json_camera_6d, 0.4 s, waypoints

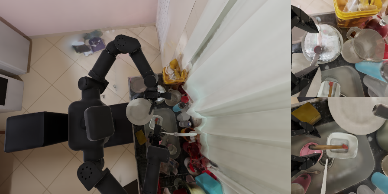R 83 319 1008, 6 -1 100, 97 22 -5, 50. L 91 -5 984, 21 6 98, -8 100 -5, 99. Camera 1223, 0 -22 -98
{"right": {"position": [0.083, 0.319, 1.008], "rotation": [0.217, -0.976, -0.023, 0.975, 0.218, -0.053], "gripper": 0.050}, "left": {"position": [0.091, -0.005, 0.984], "rotation": [0.974, 0.069, -0.214, -0.081, 0.996, -0.048], "gripper": 0.099}}

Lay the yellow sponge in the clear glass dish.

{"right": {"position": [0.081, 0.319, 1.001], "rotation": [0.217, -0.976, -0.022, 0.975, 0.218, -0.053], "gripper": 0.050}, "left": {"position": [0.089, -0.007, 0.974], "rotation": [0.974, 0.069, -0.214, -0.081, 0.996, -0.048], "gripper": 0.100}}
